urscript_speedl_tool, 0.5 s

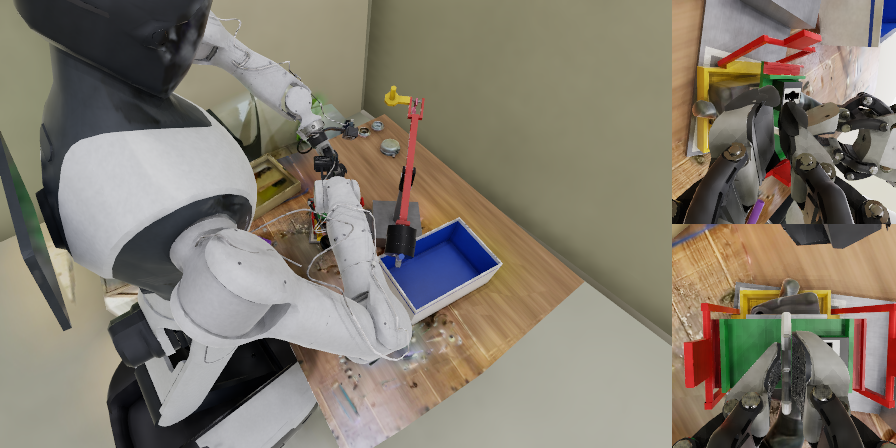R -10 797 659, -5 79 62, 100 0 9, 6. L 14 765 732, 52 64 -57, 18 -73 -66, 0. Camera 919, 0 81 58, 100 0 0

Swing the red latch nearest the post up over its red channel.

speedl(in_tool([0.000, 0.000, 0.000, 0.00, 0.01, -0.01]), a=5) # right
rq_move(255) # right
speedl(in_tool([0.074, 0.029, 0.122, -0.04, -0.14, 0.15]), a=5) # left
rq_move(255) # left
